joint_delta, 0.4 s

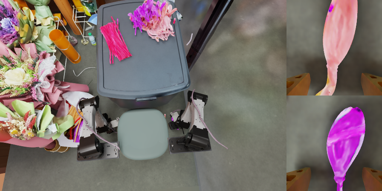R joints -21 207 77 47 -7 -36, 166 -270 -464, 16 7 -99, 27 -96 -3, 61. L joints 12 207 78 50 6 81, 196 257 -460, 22 -6 -97, -92 -36 -18, 59. Camera 2 -2 822, 32 -2 -95, -8 -100 -1

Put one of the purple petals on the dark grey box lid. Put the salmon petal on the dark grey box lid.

R501513514497508509494 L500512515502506489495
